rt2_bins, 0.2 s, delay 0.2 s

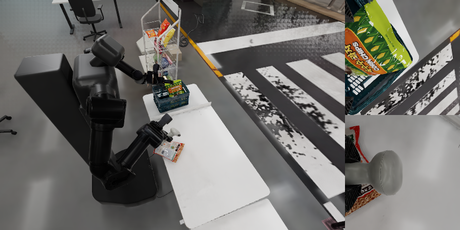R 288 -146 189, 51 16 -85, 30 -95 0, 29. L 473 359 211, 73 19 -65, 60 -64 48, 95. Camera 103 -732 1139, 22 61 -76, 94 -34 0

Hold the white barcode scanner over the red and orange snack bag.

0 128 129 128 129 128 128 255 129 130 127 127 128 130 0
